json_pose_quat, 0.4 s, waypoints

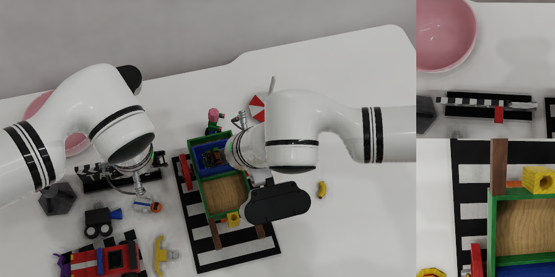R 426 -37 95, 40 11 -91, -5 99 10, 28. L 414 106 145, 26 1 -96, 1 -100 0, 11. Camera 111 68 804, 45 -11 -89, -25 -97 0
{"right": {"position": [0.426, -0.037, 0.095], "rotation": [0.204, -0.013, 0.977, 0.054], "gripper": 0.028}, "left": {"position": [0.414, 0.106, 0.145], "rotation": [0.003, -0.991, -0.006, -0.133], "gripper": 0.011}}

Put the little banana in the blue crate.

{"right": {"position": [0.426, -0.038, 0.105], "rotation": [0.204, -0.012, 0.977, 0.054]}}
